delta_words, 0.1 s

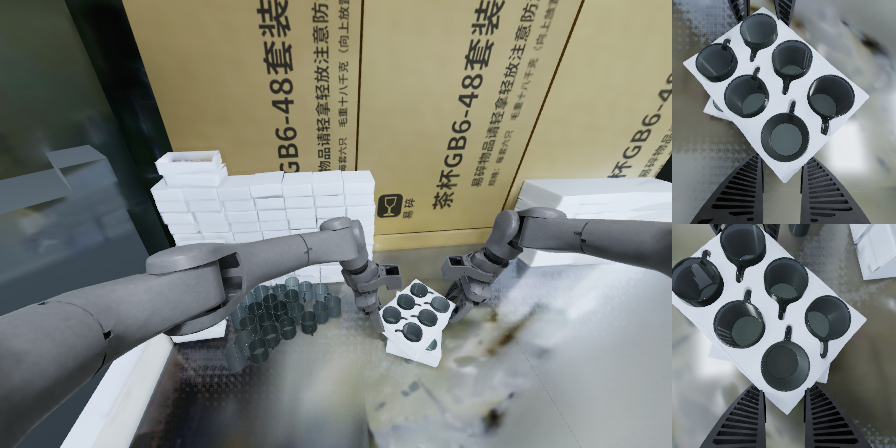R 339 666 540, -19 97 12, 10 -10 99, 53. L 127 671 512, 32 95 8, -3 9 -100, 53. Base. Camera 778, 0 55 84, 100 0 0

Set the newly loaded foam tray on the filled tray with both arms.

R right 9 down 1 away 8 tipaway 0 close 1 L right 9 down 2 away 8 tipaway 0 close 1 B500500500
